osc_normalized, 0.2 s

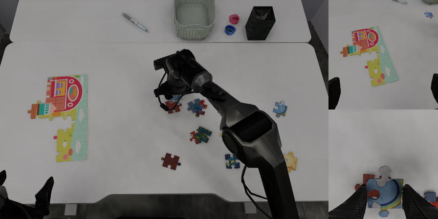R 433 -36 57, 13 3 -99, 39 -92 2, 38. L 101 297 246, 84 -7 -53, -9 -100 -2, 100. Camera -5 0 863, 42 0 -91, 3 -100 2

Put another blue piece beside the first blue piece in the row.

[0.349, -0.108, -0.003, 0.035, -0.202, -0.217, 0.45, 0.000, 0.000, 0.000, 0.000, 0.000, 0.000, -1.00]
